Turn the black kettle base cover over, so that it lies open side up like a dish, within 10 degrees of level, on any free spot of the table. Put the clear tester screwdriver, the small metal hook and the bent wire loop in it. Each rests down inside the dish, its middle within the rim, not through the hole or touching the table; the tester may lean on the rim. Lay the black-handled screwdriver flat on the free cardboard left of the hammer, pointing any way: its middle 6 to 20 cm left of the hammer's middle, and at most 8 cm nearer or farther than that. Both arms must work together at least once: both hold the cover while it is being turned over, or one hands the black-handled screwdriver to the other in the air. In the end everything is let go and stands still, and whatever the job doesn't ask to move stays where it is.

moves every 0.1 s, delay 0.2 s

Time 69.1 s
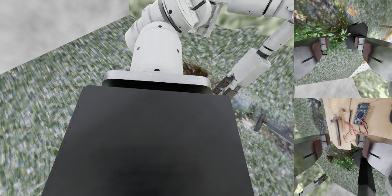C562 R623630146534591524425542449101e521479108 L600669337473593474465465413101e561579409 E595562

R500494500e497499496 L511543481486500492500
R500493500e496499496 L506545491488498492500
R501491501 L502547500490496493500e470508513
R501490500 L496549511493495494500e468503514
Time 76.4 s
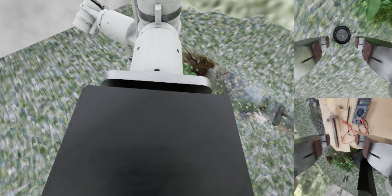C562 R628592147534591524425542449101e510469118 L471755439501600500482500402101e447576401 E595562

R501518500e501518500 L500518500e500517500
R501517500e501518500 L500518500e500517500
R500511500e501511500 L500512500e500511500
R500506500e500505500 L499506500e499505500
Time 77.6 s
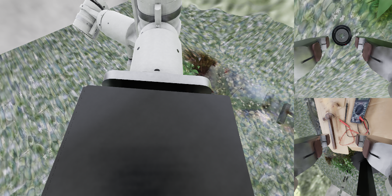C562 R628589145534591524426542448101e510467116 L468753437501600500483500401101e445573399 E595562

R500503500e500504500 L499504500e500503500
R500503500e500503500 L500503500e500502500
R500503500e501504500 L501502500e499502500
R500503500e500505500 L500503500e499503500
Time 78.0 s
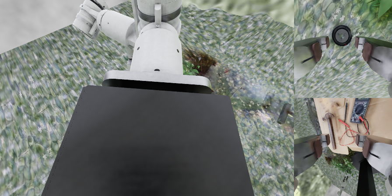C562 R625590145535591524425542449101e507467117 L470753438501600500482500402101e446574401 E595562

R500503500e500506501 L500503500e499503500
R500503500e501505500 L499504500e500503500
R500503500e501504500 L500503500e500503500
R500502500e501504500 Le499502500
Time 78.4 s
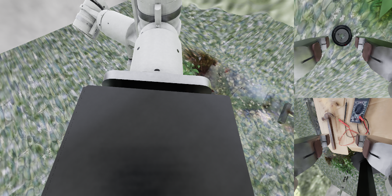C562 R625590145535591524425542449101e507467117 L470753438501600500482500402101e446573401 E595562

Re500504501 Le499501500
Re500504501 Le499500500
Re500504500 Le499500501
Re500504500 Le499500500
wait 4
L499507498
L498513495
L496528488500500500496
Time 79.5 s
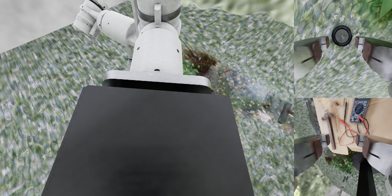C562 R625590145535591524425542449101e507467117 L470754438501600500482500402101e447576400 E595562

L494541483
L495548480500500500496
L495551479
L497545484e510542485
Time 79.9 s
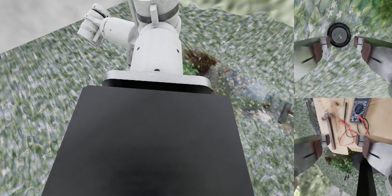C562 R625590145535591524425542449101e507467117 L468767433500600501481501402092e448585398 E595562

L499538489e513537488
L501533495
L502529498
L504521499
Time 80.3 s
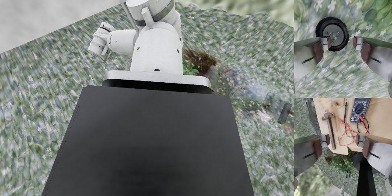C562 R625590145535591524425542449101e507467117 L465785427500600501481501402088e453600393 E595562

L503515499
L501508500
L502503500
hold
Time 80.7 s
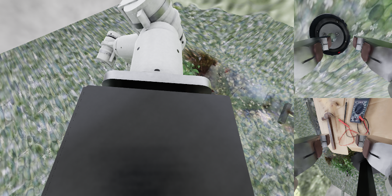C562 R625590145535591524425542449101e507467117 L466793428500600501481501402088e458609391 E595562

hold
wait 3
L500502500
L500503500
L501503499
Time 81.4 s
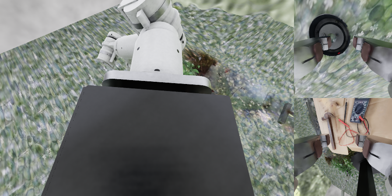C562 R625590145535591524425542449101e507467117 L466793428500600501481501402088e459609391 E595562

L501503500
L501503500
L501503500
L501503499
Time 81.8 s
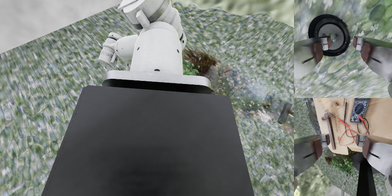C562 R625590145535591524425542449101e507467117 L466794427500600501481501402088e460610391 E595562

L501503499
L501503500
L501503500
L501503500
